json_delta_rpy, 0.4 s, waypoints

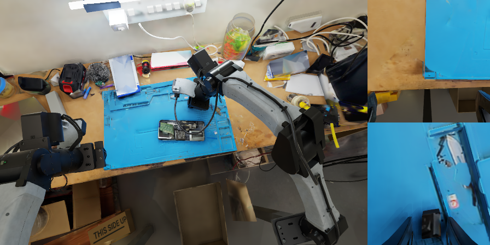R 486 -44 20, 14 34 -93, 94 -35 1, 32. L 332 297 137, 24 -2 -97, -4 -100 1, 90. Camera 185 49 712, 31 -7 -95, -21 -98 0

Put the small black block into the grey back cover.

{"right": {"position": {"x": 1.1, "y": -1.0, "z": 3.4}, "rotation": {"roll": -0.5, "pitch": -0.5, "yaw": 0.0}}, "left": {"position": {"x": -0.1, "y": -0.1, "z": 0.0}, "rotation": {"roll": 0.0, "pitch": -0.1, "yaw": 0.1}}}
